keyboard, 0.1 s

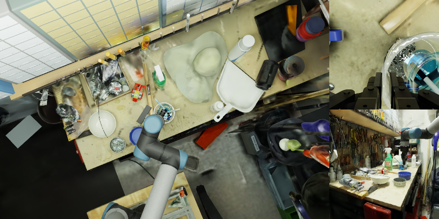R -36 1440 46, 6 100 8, 53 -10 84, 8. Camera 1550, 0 100 7, 100 0 0

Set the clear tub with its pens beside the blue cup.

> d4 f6 s13 x8
